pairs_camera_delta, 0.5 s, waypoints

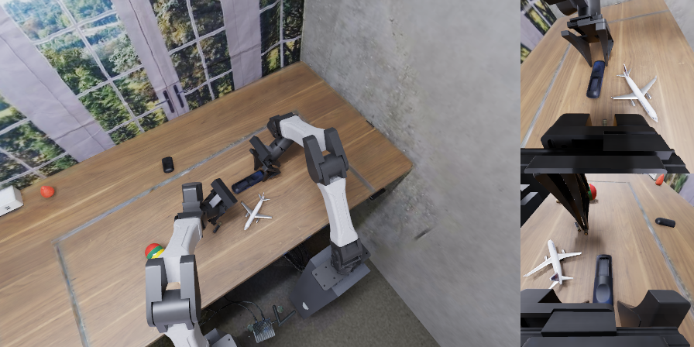R 3 1 1129, -64 68 36, -53 -73 43, 55. L -135 122 1030, 48 -16 87, 62 76 -21, 8. Camera 991, 0 -51 -86

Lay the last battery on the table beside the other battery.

R: position x=+4 y=-14 z=-18 rotation rx=-0.8 ry=+0.0 rz=-0.2 grip=+1 | L: position x=-43 y=+37 z=-50 rotation rx=+3.4 ry=-4.3 rz=-6.1 grip=-8
